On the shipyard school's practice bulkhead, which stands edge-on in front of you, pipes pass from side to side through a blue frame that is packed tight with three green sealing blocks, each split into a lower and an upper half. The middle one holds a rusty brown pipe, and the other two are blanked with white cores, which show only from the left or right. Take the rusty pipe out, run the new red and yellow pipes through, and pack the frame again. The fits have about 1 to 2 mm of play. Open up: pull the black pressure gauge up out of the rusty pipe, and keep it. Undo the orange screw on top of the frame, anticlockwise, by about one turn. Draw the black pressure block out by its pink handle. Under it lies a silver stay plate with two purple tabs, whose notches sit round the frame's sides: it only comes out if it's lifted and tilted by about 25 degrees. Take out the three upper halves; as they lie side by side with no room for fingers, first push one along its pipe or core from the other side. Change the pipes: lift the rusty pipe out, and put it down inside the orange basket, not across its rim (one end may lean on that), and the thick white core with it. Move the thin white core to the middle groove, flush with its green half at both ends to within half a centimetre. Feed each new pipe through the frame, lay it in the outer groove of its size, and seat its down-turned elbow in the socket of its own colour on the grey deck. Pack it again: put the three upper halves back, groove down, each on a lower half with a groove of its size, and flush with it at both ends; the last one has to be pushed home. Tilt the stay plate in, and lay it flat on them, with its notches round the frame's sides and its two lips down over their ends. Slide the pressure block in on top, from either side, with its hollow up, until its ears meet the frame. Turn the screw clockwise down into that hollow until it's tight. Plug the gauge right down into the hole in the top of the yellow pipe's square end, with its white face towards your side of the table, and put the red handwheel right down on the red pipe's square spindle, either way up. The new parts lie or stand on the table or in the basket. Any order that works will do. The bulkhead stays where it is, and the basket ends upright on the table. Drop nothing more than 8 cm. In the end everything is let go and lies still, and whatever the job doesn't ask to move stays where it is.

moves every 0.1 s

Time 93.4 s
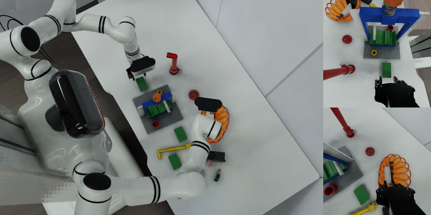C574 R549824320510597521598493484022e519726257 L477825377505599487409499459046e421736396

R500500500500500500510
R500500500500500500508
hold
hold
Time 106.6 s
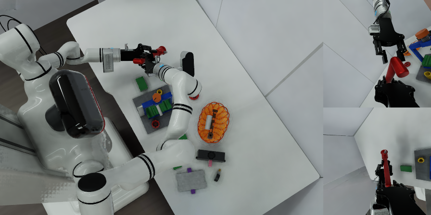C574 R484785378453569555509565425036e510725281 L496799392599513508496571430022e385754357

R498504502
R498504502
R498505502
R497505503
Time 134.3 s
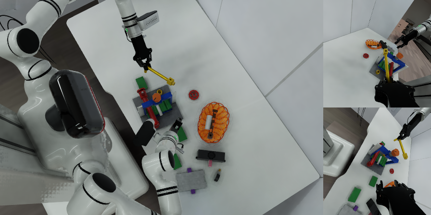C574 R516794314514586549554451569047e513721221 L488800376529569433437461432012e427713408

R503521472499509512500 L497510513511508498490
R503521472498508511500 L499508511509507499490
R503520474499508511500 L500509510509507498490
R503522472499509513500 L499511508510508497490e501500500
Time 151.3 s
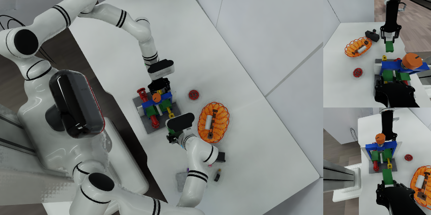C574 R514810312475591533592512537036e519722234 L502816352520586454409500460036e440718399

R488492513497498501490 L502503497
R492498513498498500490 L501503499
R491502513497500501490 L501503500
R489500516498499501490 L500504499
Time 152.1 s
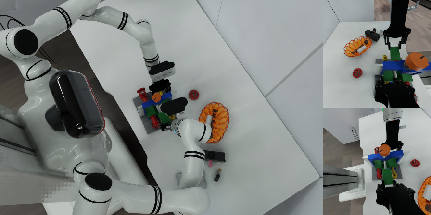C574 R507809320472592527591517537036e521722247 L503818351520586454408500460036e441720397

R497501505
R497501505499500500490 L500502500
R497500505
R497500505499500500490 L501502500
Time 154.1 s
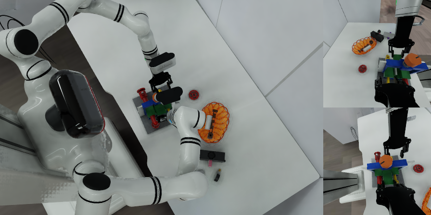C574 R503810330472593525592517536036e520723256 L505812358525586456414499449050e438715402

R492502515 L517492528500481500507
R496504506 L516493527501481500500
R502504501 L516493526501481500500
R503502503 L517492526501482499500e494494505
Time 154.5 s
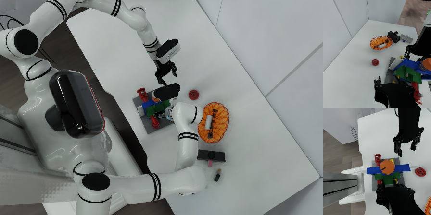C574 R502812332472593525591517537036e520724259 L512809369536587465432498427054e436711404

R502501502502500497490 L519493523501482499500e497496503
R500501502503499494490 L518497520501482499500
R501502499503498493490 L522506506501482499500
R502503499503499492490 L527512495501482499500
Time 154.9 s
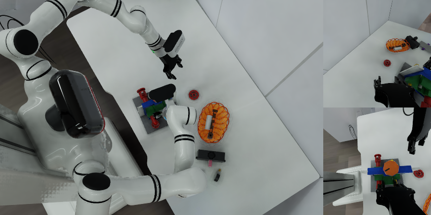C574 R501812333479594528592509539036e520724257 L520810375544587478457499410054e438710403

R502505499506499494490 L525517480501488499500
R502507498508499497490 L523518476501492499500
R503508495507500499490 L519519474500494499500e517522477
R501505497505500499490 L514513481500496499500e507522484
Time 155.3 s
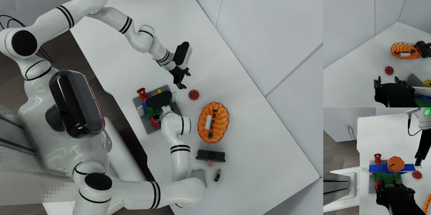C574 R501815332483591536591501541036e518727251 L529817367548586484470499405054e447714395

R501505498504501500490 L507514484500497500500
R501504499504501502490 L507513487501496501500
R502504498504501502490 L508510485500497500500
R502503498503501502490 L508508487500498500500e502515487
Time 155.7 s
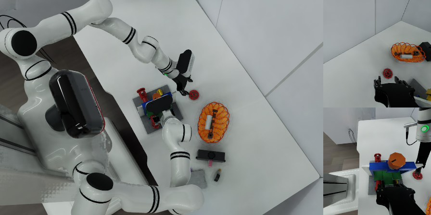C574 R501816332481589542591500541036e517729247 L532821363549587487476499403054e450719389

R502503498503501501490 L505507492500498500500e500515489
R501502499 L501508492500498500500
R501501499501500501490 L502506495
R501501500 L503504495500499500500
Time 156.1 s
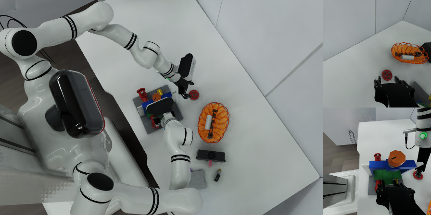C574 R502817332480588543591501541036e516730245 L533824361549587489479500402054e450723386

R501501499502501501490e496505494 L504503495
R500501500e495506493 L504502494500499500500
L503502494
R500500501501500501490 L502502495
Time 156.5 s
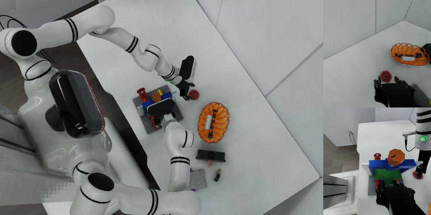C574 R502818332480587545592500540036e515731243 L534825359549587490480499402054e452724384

L501501498
hold
hold
hold
hold
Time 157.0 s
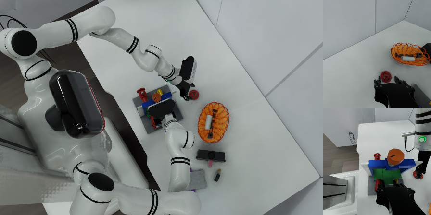C574 R502818332479587545592501540036e515731243 L534825359549587490480499402054e452724383

L503504499
L506509498
L507511496
L507511494
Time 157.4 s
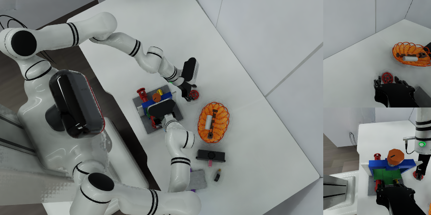C574 R502818332479587546592501540036e515732243 L537829359549587490480500402054e453727378

L506511495
L505510495
L502506495
L500502496
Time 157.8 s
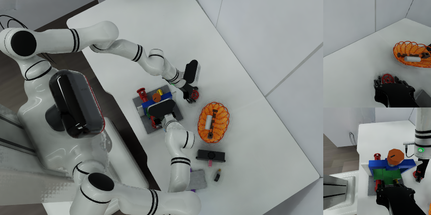C574 R502818332479587546592501540036e515732243 L538832358549587490480500402054e454729373

R500500499500500500514 L500500499500500500460
R500500499500500500506 L500500500500499500460
L500500500500500500460
L500499500500501500460
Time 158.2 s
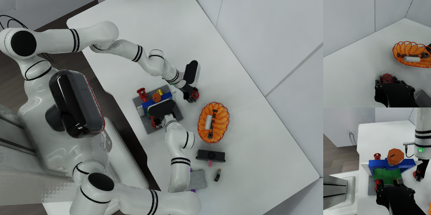C574 R502818332479587546592501540042e515732243 L538832358549587489480500402044e454729372

L500500501500499500460
hold
hold
R502491495 L498489500
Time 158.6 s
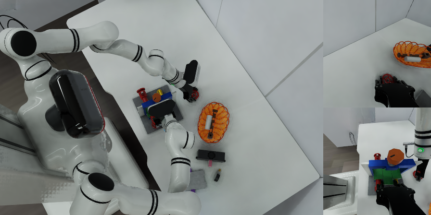C574 R502817332479586546592501540042e515731242 L538831357549587490481499402044e453729374

R504481490 L496478501500501500490
R505487492500500499466 L485480514502506500490
R504498495500500499466 L475485522502508500490
R501501498500500500478 L469491525501507500490
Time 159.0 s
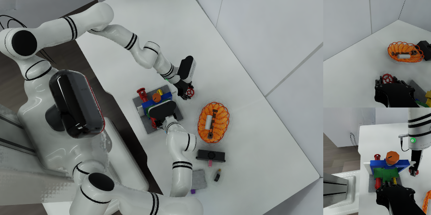C574 R503813329480586546591500540008e516729240 L531824359548587485471499404044e449722387

R502509496495500498500 L469491525501507500490e471494535
R503518493490500496500 L468491522500508500490e469495531
R502521493488499495500 L466492521500507501490
R499515499493499497500 L466493521500506501490
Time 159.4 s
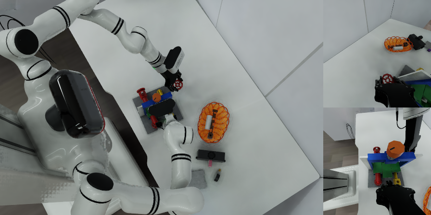C574 R505819326484592535592501539005e517729246 L518819366546586479458500409044e438719400

R497510505 L467492520500508501490
R496509506 L467492520500507501490
R496505507 L466491514500507501490
R495502508 L463491508500508501490e467495515
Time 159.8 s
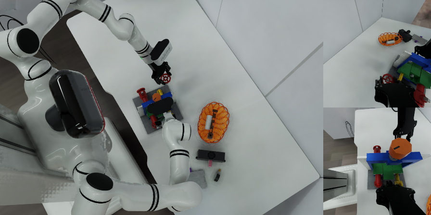C574 R504822328484593534592501540005e516730249 L505815371542586473446500416044e427715407

R496500509 L463491506499508501490e467496512
R496500508 L463493500500508501490
R495500508 L464493493500508501490
R495501507 L469493489500509500490
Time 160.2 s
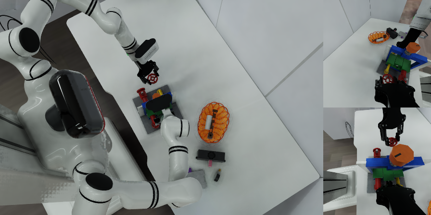C574 R502822331484593534592501540005e516731252 L492811369538586467435500424044e417712411

R497501505 L480497496500504501490
R498501503 L484497494500503501490
R498500503 L484497492500504501490
R497500503 L484498492500504501490
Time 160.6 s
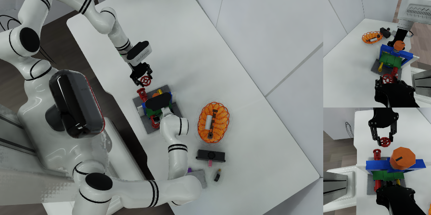C574 R502822332484593534592501540005e516731253 L485809365536586464430500429044e413710412

R498500502 L488499495e491501501
R498500501 L490499495500502501490e492503500
R499501501 L491500496
R499501501 L492500495500501500490
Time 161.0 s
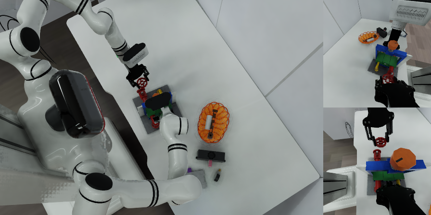C574 R502822333484593534592501540005e516731253 L482808363534586463427500431044e411710412

R498500502 L493500497500501500490
R498500502 L494500498
L494499498500501501490
L494499497
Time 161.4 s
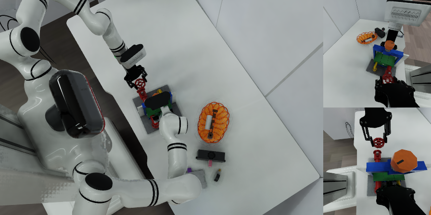C574 R501822333484593534592501540005e516731254 L480808362534586463426500433044e410710413

L496500498
L498501500
L499501501
hold
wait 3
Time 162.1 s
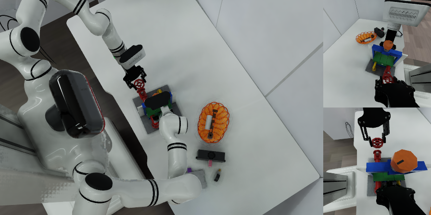C574 R501822333484593534592501540005e516731253 L479808361533587463426499433044e410710413

hold
hold
R504489491 L502501495500501499490
R508478482500501500500 L504501490
R516485472502506500523 L504501487
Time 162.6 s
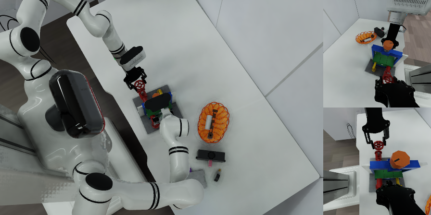C574 R502817329484592536592501539008e517729248 L480809360534587463426500433044e411710412

R519498465503509500523 L504500488500502499490
R519505461502510500516 L504500490501501499490
R514502475501507500500 L503499492
R513502476501504500500 L501500493
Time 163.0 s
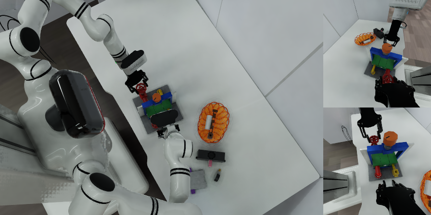C574 R507818318487591539595501530028e515728234 L481809357534587464426501433044e413712412

R514501472502503500500 L501501493500501499490
R517505463501505500500 L502501492
R513502474501504500500 L501500493
R512502474500503500500 L501500495
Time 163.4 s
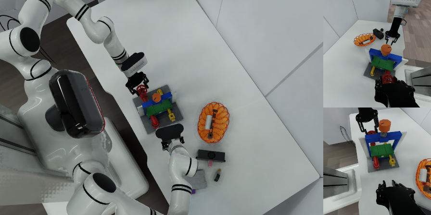C574 R512819306488590541596500527028e512725223 L482809355535586464425502433044e413713411

R514501471501503500500 L501501495
R517504463500504500500 L501501496
R513503473500503500500 L500501497
R512502474 L500502498
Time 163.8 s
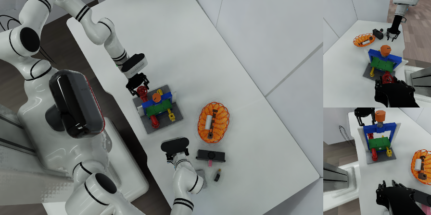C574 R516820295489590542597500525028e509722215 L482809354535586463425502434044e414714411

R514502471501503500500 L500503498
R517504463500504500500 L500503499
R511503474500503500500 L500502499
R511502474500503500500e487500487 L500502499
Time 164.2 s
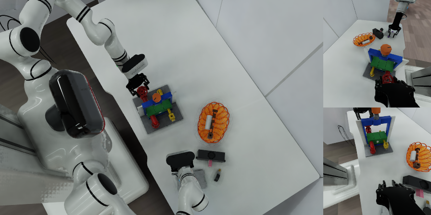C574 R521821284490589544597500522028e505720209 L482810354535586464425502434044e414714411

R513502470501502500500 L500503498
R513505462500504501500 L499504498
R509503474500503501500 L499503498
R510502474500503501500 L500503499
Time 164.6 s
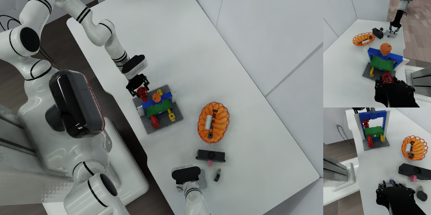C574 R526823273491589545598500520028e500720205 L482812354535586464425502434044e414715411

R512502470 L500503499
R513504465500503500500 L500503499
R510501476 L500503499
R508501480500502501500 L500503499e497506498
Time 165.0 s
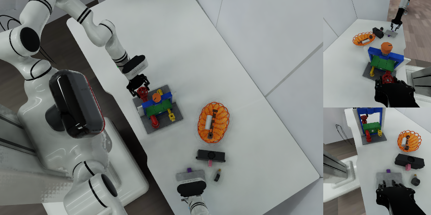C574 R530824262492589545598500518028e497721203 L483813354535586464425502434044e414716410

R508501481501502501500e495506499 L499502498
R507501483e494506500 L499502498
R502502487 L499501499
R503501490 L500501499
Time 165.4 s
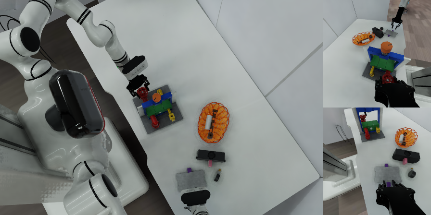C574 R532825255492589546599501516028e496722203 L482813354535586464425502434044e413717410

R504500492 L500501499
R504500494 L500501498
R504500495501501499500 L499501499
R504500496
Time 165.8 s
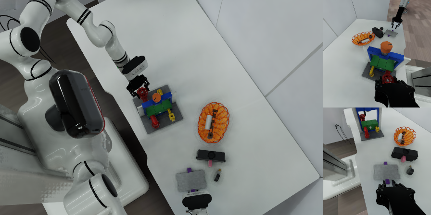C574 R534825253492588546599500516028e496723204 L482813354535586463425502434044e413717410

R502500495
R502500495 L500501500
R503500496
R502500498
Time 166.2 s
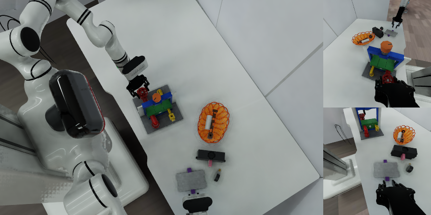C574 R534825250492588546599501515028e496723204 L482814354535586463425502434044e413717410

R502498501
R501498501
R502499500
R502499500
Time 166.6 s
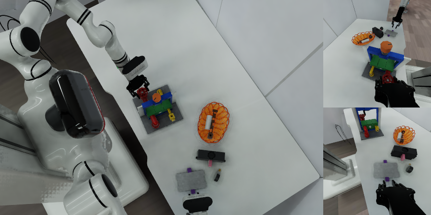C574 R534825251492588546599500515028e496723204 L482814354535586463425502434044e413717410

hold
hold
hold
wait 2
R500509504
